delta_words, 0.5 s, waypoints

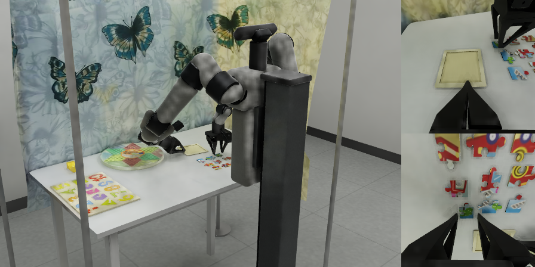R 77 797 1959, 0 100 -2, -88 -1 -47, 40. L -79 802 1981, 72 55 41, 46 5 -88, 0. Camera 818, 0 34 94, 100 0 0

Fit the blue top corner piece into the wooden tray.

R right 6 away 1 tipaway 1 open 1 L right 2 down 21 near 13 tipnear 3
